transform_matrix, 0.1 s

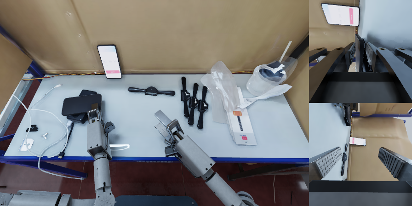R 434 -21 108, 77 64 0, 0 0 100, 79. L 504 214 38, 91 34 -24, -23 -8 -97, 25. Camera 232 -21 545, 51 2 -86, 1 -100 -2
right matrix: -0.643 0.001 0.766 0.434 0.766 -0.004 0.643 -0.021 0.004 1.000 0.002 0.108; gripper: 0.079
left matrix: 0.348 -0.229 0.909 0.504 -0.938 -0.082 0.338 0.214 -0.002 -0.970 -0.243 0.038; gripper: 0.025

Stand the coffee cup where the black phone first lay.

right matrix: -0.645 0.005 0.764 0.433 0.764 0.000 0.645 -0.021 0.003 1.000 -0.004 0.105; gripper: 0.081
left matrix: 0.346 -0.233 0.909 0.493 -0.938 -0.091 0.334 0.209 0.005 -0.968 -0.250 0.037; gripper: 0.027
